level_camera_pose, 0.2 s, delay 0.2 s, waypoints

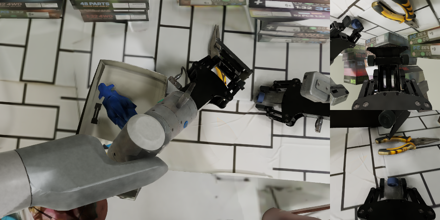R 200 1006 206, -84 50 23, 27 0 96, 30. L 106 887 230, 58 58 57, -70 -1 72, 38. Camera 1021, 0 98 18, 100 0 0
R550752301416550523527500596030 L526722307558558557430499572038

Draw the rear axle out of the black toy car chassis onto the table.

R550742301416550523527501596031 L518721304547570554423502563000
